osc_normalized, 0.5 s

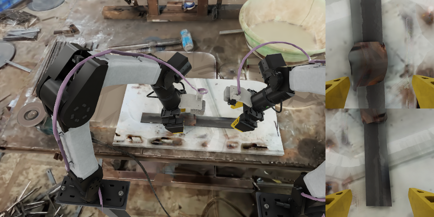R 267 -132 63, 3 58 -82, 100 -5 0, 69. L 252 41 50, -5 -33 -94, -100 3 4, 77. Camera -163 18 703, 57 11 -82, 10 -99 -7

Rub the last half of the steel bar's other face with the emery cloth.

[-0.005, -0.011, -0.104, 0.010, -0.007, 0.006, -0.48, -0.001, -0.011, -0.068, 0.005, 0.001, 0.004, -0.64]
